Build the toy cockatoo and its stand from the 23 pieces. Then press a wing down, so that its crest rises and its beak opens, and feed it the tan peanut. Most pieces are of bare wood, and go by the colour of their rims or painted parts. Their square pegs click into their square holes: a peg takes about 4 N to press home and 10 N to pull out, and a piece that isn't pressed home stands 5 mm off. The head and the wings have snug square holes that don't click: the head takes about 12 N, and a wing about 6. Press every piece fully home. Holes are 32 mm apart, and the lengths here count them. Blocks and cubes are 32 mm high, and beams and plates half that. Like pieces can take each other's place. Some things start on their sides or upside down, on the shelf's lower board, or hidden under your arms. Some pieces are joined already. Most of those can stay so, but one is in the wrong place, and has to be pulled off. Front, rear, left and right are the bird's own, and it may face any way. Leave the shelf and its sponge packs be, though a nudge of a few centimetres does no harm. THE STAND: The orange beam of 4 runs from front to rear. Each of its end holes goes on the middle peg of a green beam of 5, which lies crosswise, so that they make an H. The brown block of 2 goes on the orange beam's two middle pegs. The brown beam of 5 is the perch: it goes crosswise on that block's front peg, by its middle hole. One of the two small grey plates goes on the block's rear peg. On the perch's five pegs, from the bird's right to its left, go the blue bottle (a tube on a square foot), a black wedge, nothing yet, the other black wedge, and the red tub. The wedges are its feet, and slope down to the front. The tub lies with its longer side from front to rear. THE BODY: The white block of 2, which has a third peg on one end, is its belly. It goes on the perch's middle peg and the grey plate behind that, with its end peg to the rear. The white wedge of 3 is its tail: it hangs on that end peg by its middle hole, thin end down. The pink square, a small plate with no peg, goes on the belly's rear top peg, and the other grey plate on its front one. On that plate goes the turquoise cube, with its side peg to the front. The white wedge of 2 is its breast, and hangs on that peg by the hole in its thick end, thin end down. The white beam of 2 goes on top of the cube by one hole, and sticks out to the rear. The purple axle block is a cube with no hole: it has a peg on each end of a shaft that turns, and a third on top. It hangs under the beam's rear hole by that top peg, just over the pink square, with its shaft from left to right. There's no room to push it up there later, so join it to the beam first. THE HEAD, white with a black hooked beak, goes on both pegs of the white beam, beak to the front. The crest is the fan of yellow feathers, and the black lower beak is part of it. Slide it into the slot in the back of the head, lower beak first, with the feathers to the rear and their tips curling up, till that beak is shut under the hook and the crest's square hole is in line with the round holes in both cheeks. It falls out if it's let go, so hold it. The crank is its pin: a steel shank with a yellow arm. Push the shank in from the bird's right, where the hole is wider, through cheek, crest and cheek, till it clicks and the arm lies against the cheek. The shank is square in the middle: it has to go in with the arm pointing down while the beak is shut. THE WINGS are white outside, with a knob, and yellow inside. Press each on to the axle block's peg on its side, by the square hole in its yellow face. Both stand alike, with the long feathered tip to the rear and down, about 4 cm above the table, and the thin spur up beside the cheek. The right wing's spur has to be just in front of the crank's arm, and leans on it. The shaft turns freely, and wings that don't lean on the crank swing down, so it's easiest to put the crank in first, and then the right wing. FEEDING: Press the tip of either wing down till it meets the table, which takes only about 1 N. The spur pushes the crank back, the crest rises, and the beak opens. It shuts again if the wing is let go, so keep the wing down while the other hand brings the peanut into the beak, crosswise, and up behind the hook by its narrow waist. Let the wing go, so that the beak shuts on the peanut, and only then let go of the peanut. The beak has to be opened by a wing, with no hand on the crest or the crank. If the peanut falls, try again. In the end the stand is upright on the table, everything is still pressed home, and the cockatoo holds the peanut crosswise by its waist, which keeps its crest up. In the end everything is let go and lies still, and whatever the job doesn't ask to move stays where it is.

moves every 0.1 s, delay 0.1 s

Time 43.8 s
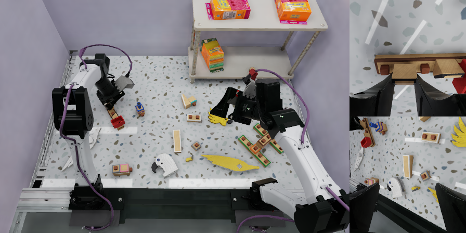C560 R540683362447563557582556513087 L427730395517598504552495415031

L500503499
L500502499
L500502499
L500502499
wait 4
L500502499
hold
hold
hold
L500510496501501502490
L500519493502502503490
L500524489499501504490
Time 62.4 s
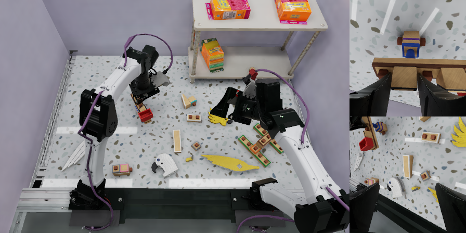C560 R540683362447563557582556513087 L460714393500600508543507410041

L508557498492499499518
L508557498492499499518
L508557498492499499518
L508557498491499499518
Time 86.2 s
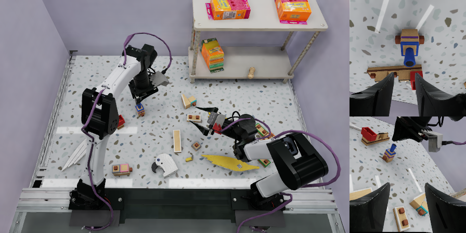C560 R516697367410492542539448576053 L460715393500600502544502410034

L508521498
L508519498
L508518498
L508517498
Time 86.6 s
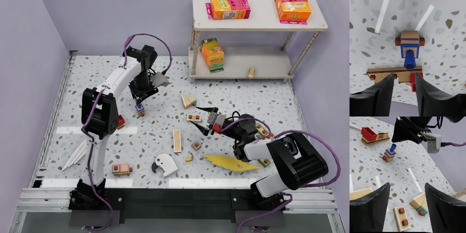C560 R516697367410492542539448576053 L460716393500600502544502410034

L508517498
L508517498
L508517498
L508517498
L508517498
L508517498
L507516498
L504514498
L501508499
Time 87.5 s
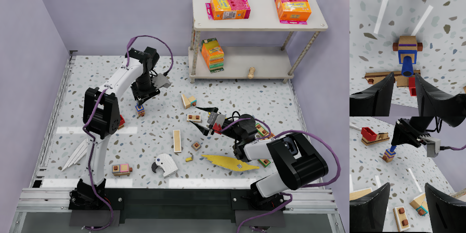C560 R516697367410492542539448576053 L462719393500600501544501410034

hold
hold
hold
hold
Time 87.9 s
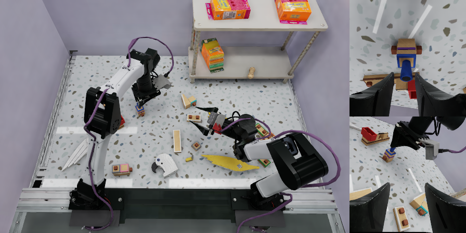C560 R516697367410492542539448576053 L462720393500600500544500410034

L500502498500500500525
L501503498500500500525
L501508498500500500519
L502509500
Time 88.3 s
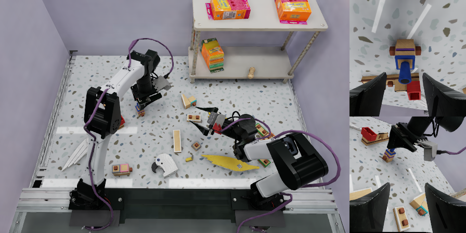C560 R516697367410492542539448576053 L462722392500600499544499410058

L502511501
L502510502
L502508503
L502506503
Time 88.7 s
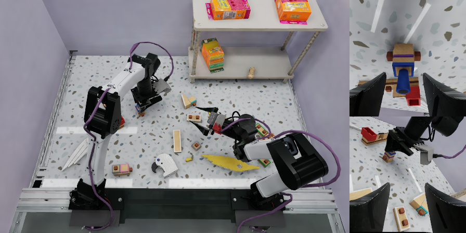C560 R516697367410492542539448576053 L461726392500600499544499410059

L502506503
L502506503
L502507503
L502504502
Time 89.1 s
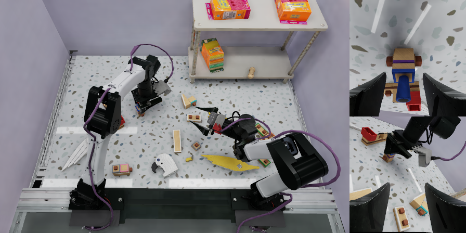C560 R516697367410492542539448576053 L462729392500600499544499410059

L502503502
L501501501
hold
hold
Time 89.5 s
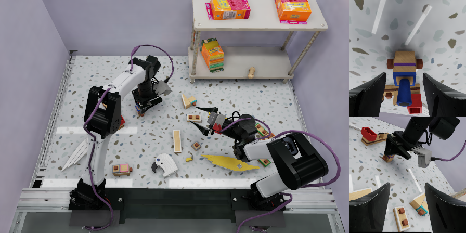C560 R516697367410492542539448576053 L462729392500600500544500410059

hold
L501500500500500500460
L501500500500500500460
L501500500500500500460
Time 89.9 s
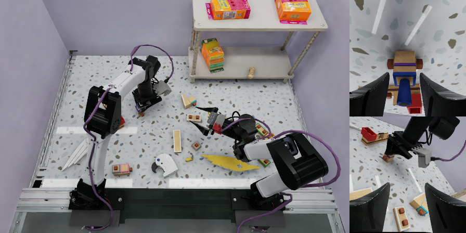C560 R516697367410492542539448576053 L462729392500600500544500410040

L500500500500500500470
L500500500500500500470
L500500500500500500470
hold
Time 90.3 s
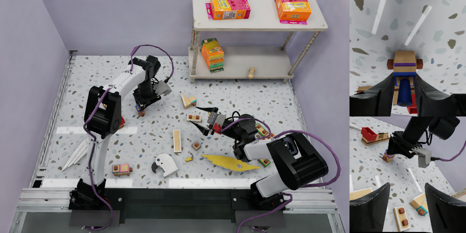C560 R516697367410492542539448576053 L462729392500600500544500410031

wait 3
R500500501 L500490500
R500499501 L500479499
L508468497499498494490
R500499501 L517459496498496488490
R500498502501501500500 L527464492496495482490
R500498502 L532472487494493478490
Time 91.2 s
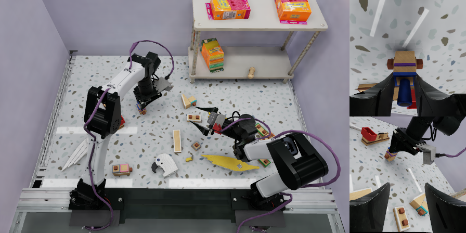C560 R516697367410492542539448576053 L465724393506600499546497411031

R500498502 L535479484493493475490
R500498502 L537479485493492473490
R500498502 L538476486493493471490
R500498502 L539472488494493470490
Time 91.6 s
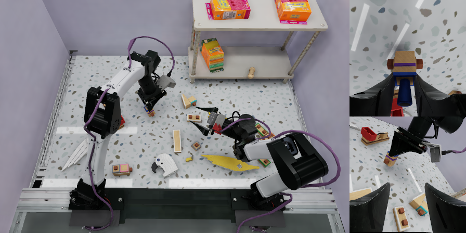C560 R516697367410492542539447575053 L474723388525596490549479415031

R500498502 L539465490495493469490
R500498501 L539461491496493468490
L538457492495493468490
L536455492495494467490
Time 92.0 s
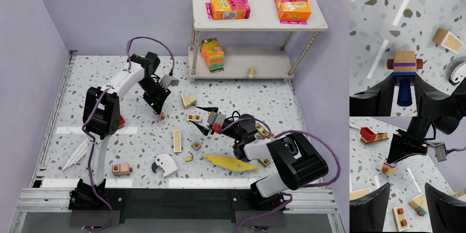C560 R516696367410492542540447575053 L484721383547587483547459422031

L533452493494495467490
L531450492494495467490
L528445492493496467490
L526443492493497467490
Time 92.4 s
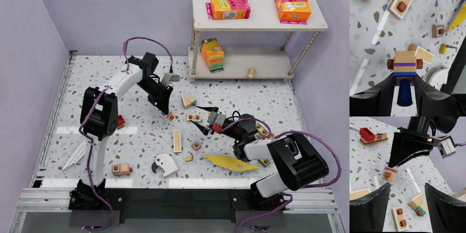C560 R516696367410492542540447575053 L492715380567571479539441429030

L519449495496498473490
L515451495497499475490
L511453495498499478490
L508456497499499481490
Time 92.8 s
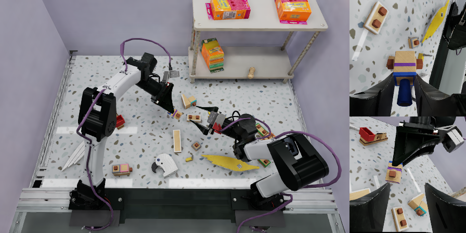C560 R516696367410492543540447575053 L498709378580554475528428436030

L506457497500499482490
L505458498501500483490
L503460498501500484490
L502461498501500485490
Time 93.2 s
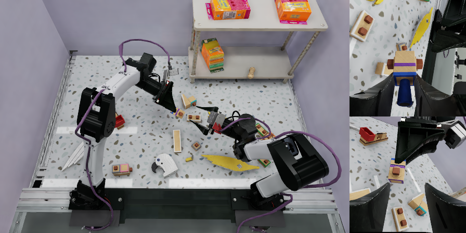C560 R516696367410492543540447575053 L500704376586544473521423440030

L501462498501500485490
L500464499502500487490
L500465499502500488490
L499466499503500488490
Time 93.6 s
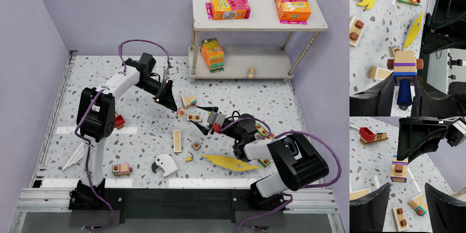C560 R516696367410492543540447575053 L501702376588537472516419443030

L499467499503500489490
L498468500504499490490
L498470500504499491490
L497471500504499492490
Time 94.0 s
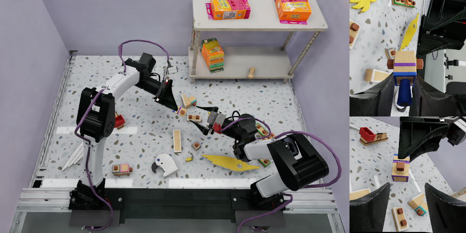C560 R516696367410492543540447575053 L502700375589534471513418444031

L497471501505500492490
L497472501505500492490
L497472501505500492490
L497473501505500493490
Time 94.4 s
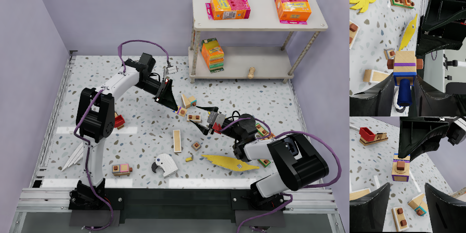C560 R516696367410492543540447575053 L502700375590533471512418445031

L497473501505500493490
L497473501505500493490
L497473501505499493490
L497473501505499493490
L497473501505500493490
L497473501505500493490
L497473501505500493490
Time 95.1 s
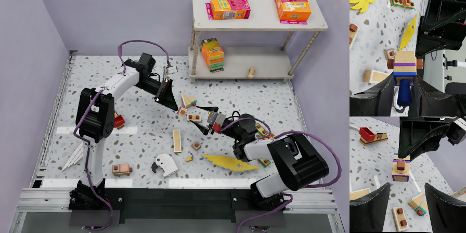C560 R516696367410492543540447575053 L502700375590533471512418445031

L497473501505500493490
L497473501505500493490
L497473501505500493490
L497473501505500493490
L497473501505500493490
L497473501505500493490
L497474501505500494490
L498479501504500495490
L500487501503500497490
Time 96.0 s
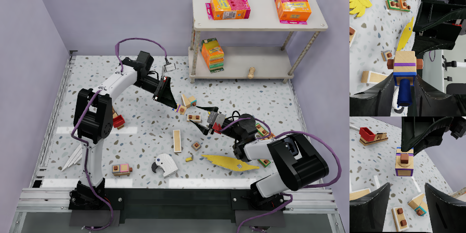C560 R516696367410492543540447575053 L501695375591530472510418443031

L501495501
L501498502
L501498502
R496500501 L501498502
R492499502499499500500 L501498502
R485499505 L501498502
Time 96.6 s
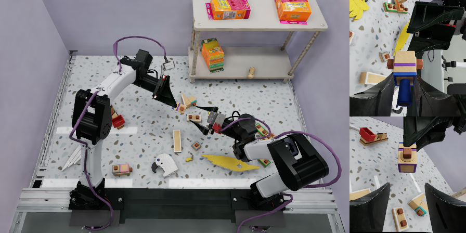C560 R515696367410492542540447575053 L501694375592529473508419442031

R482501509 L501498502
R486506509497502499500 L501498502
R489511510495502498500 L501498502
R492512510495503498500 L501498502
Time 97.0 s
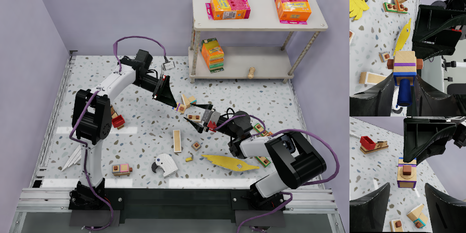C560 R510692368409489540539446574053 L501694375592529473508419442031

R492511510496503498500 L501498502
R492511508496502498500 L500499501
R493512507496502498500
R493511508497502498500
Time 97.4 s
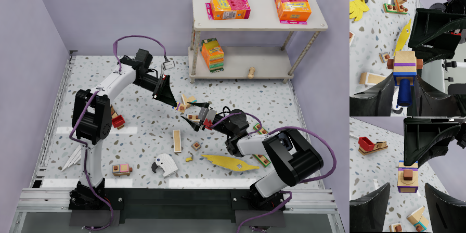C560 R507692370409490540539446575053 L501693375592529473508419442031

R493511508497502499500
R494511507497502498500
R497510505497502499500
R499508504497502499500
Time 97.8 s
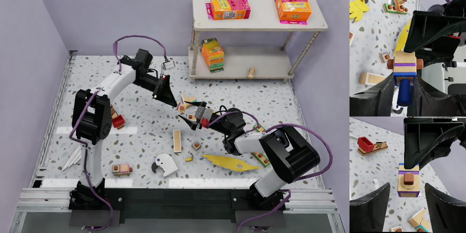C560 R504693371409490541539447575053 L501693375592529473508419442031

R500509504497501499500
R500509503497501499500
R500509503497501499500
R500509503497501499500
R500509503497501499500
R500509503497501499500
R500509503497501498500
R500509503497501499500
R501508503
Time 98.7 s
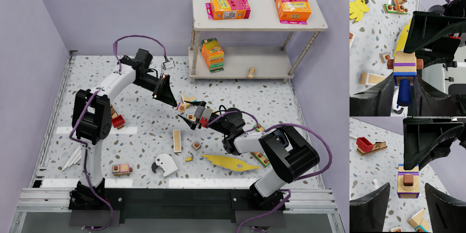C560 R504693371409490541540447575053 L501693375592529473508419441031

R501508502
R501506502
R501506502
R501506502
R501506502
R501506502
R501506502
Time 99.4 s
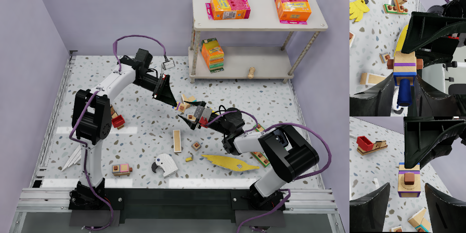C560 R504694371409491541539447575053 L501693375592529473508420441031

R501505501
R501502501
hold
hold
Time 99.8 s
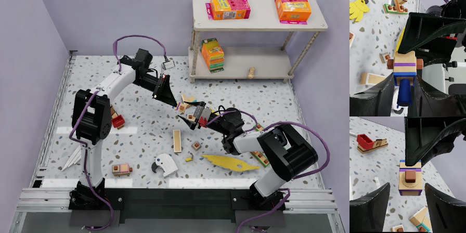C560 R504695372409492542539448576053 L501693375592529473508420441031

R501500500500500500460
R501500500500500500460
R501500500500500500460
R500500499500499500469
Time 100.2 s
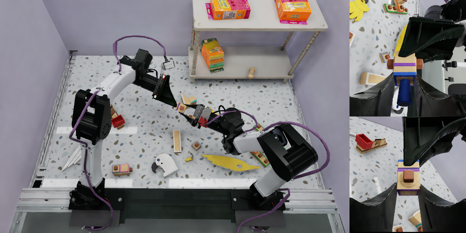C560 R504695372410492543540448575031 L501693375592529473508419441031

R500500499500499500469
R500500499500499500469
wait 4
R503504500499501499490 L497500504501499500490
R506507502498502499490 L492500507501498501490
R509512502496503498490 L490499509502497501490
R510515501495503497490 L487498511502496501490
R510516501495503497490 L487498511502496501490
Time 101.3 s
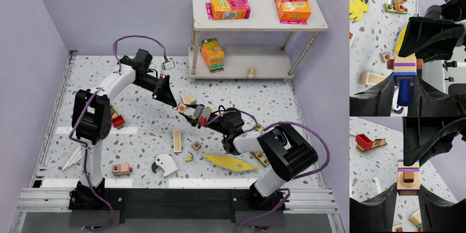C560 R504695372410492542540448575031 L501693375592528473508419441031

R511519501494504497490 L485497512502496501490
R513522501493504496490 L484497514502495501490
R513522502493504496490 L484497514502495501490
R515525502492505495490 L482497515502495500490
R516527502491505495490 L481497516501495500490
R516527502491506495490 L481497516502493500490
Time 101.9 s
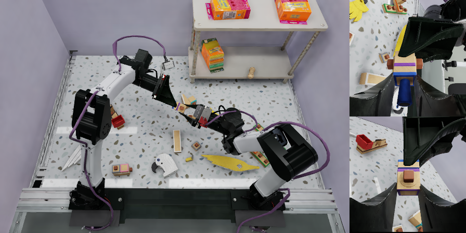C560 R504695372410492542540447575031 L501693375592528473507419441030

R516528503491506495490 L481497516503491501490
R517528503491506495490 L481497517503492503490
R517528503491506495490 L482496517504493505490
R517527504491507495490 L483496518503496505490
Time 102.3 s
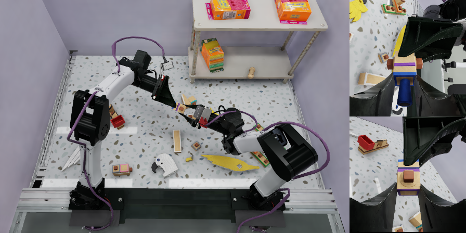C560 R504695371409492541539447576031 L500693374593527473507419442030

R517528504491507495490 L483496519502498504490
R517529504490507495490 L483498519503496503490
R518535503488507493490 L483505518501494502490
R518539502487506493490 L483508516500493502490
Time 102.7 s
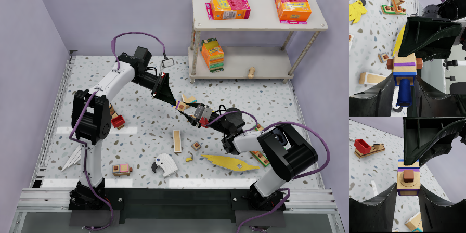C560 R504692372410488541540445573031 L500690375592528473506421439030

R518538502487506493490 L483507516500493502490
R517534503488507494490 L483503517501493502490
R517533503489507494490 L483502517501493503490
R517533503489507494490 L483501517501493503490
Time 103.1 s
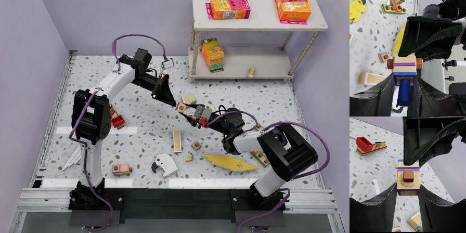C560 R504694372409490541540446575031 L500692375592528472506420441030

R517532503489507494490 L483501517501493503490
R517532503489507494490 L482501517501493503490
R517532503489507494490 L482501517501493503490
R517532503489507494490 L481497516503492503490
R517532503489507494490 L479493515504491504490
R517532503489507494490 L477490514506490505490
R517532504489507494490 L476485513507489505490
R518533504489507494490 L476485513505490505490
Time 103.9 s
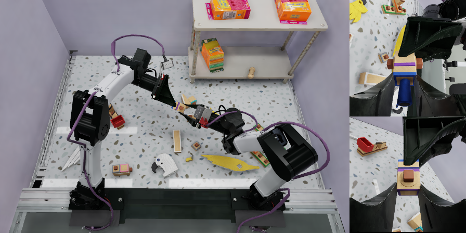C560 R504693371409489540539446575031 L500691374592528474507421440030

R519535506488508493490 L476485514504491504490
R520538507486509493490 L477489516502492503490
R520540507485509492490 L478491516502492503490
R520540507485509492490 L478491517502492503490
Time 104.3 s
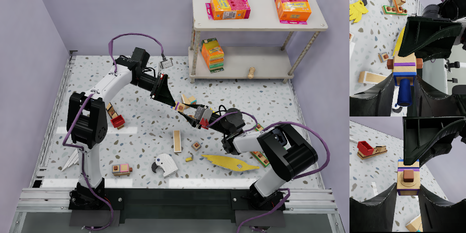C560 R503691370409487538539445574031 L499689374592529475508422438030

R520540507485509492490 L478491517502492503490
R520539507486509493490 L478491517502492503490
R520539507486509493490 L478491517502492503490
R520539507486509493490 L478491517502492503490
R520540507485509492490 L478491517502492503490
R520540507485509492490 L478491518502492504490
R520541507485509492490 L478492519501492504490
R520540507485509492490 L478492519500492505490
R520539507486509493490 L479493520500492505490
R515533504488508494490 L487493513500495503490
R507518501493505497490 L499499503500499503490
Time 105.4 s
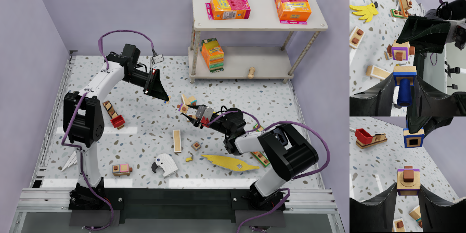C560 R507698373410495544540449576031 L493688379594531483515422440030

R506513501495504498490 L503501499500500503490
R505512500496503498490 L504501500500500503490
R505511499496503498490 L504501500500500503490
R505510499497502498490 L504501500500500503490
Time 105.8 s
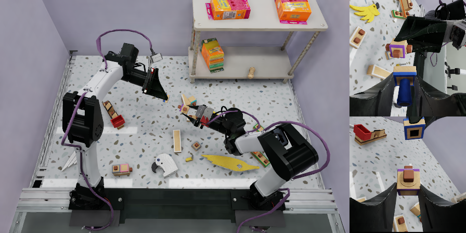C560 R508699373411497545541450576031 L492687379594531484515422440031

R505510499497503498490 L504501500500500503490
R505509499497502499490 L504501500500500503490
R504509499497502499490 L503501500501500503490
R505509499497502499490 L502501501501500503490
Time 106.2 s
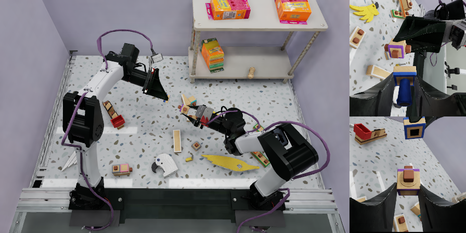C560 R508700373411497546541450577031 L492687379594531483515421440031

R504509498497502499490 L502501502501500503490
R503508498497502499490 L502501501501500503490
R503508498497502499490 L502501501501500503490
R504508499497502499490 L501501502501500503490
R505508499497502499490 L502501502501500503490
R505508499497502499490 L502501501501500503490
R504509498497502499490 L502501502501500503490
R503508498498502499490 L502501501501500503490
R503508498498502498490 L502501501501500503490
R504508499498502498490 L502501502501500503490
R505508499498502498490 L502501501501500503490
R505508499498502499490 L501501502501500503490
R504507499498502499490 L501501502501500503490
R504507498498502499490 L502501501501500503490
R504507498498502499490 L502501501501500503490
R504507499498502499490 L502501502501500503490
R504507499498502499490 L502501502501500503490
R504507499498502499490 L488502509499497506490
R504507498498502499490 L475503516498495509490
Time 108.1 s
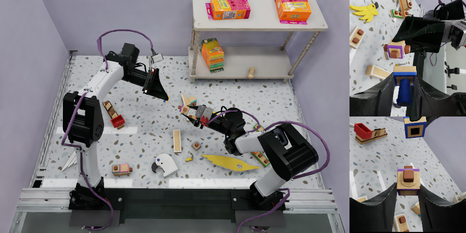C560 R508700373411498546541451577031 L492687379594531483515421440031

R504507498498502499490 L470504519497494510490
R504507499 L466517524493491515490
R503505499 L467533524487488520490
R503505500 L469543524483486524490
